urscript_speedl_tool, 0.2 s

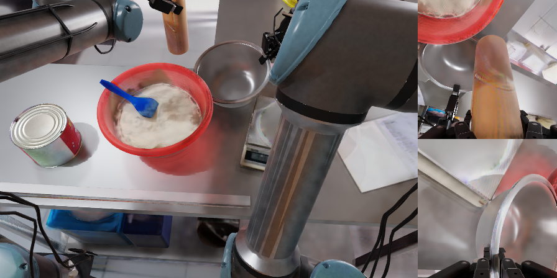R 169 649 694, -50 87 -6, -83 -50 -24, 12. L -96 457 700, 66 67 34, -46 0 89, 59. Camera 781, -1 85 53, 100 1 0

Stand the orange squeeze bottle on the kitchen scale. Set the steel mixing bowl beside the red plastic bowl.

speedl(in_tool([-0.002, -0.014, 0.031, -0.13, 0.03, 0.02]), a=5) # right
rq_move(255) # right
speedl(in_tool([0.000, 0.000, 0.000, 0.00, 0.00, 0.00]), a=5) # left
rq_move(200) # left
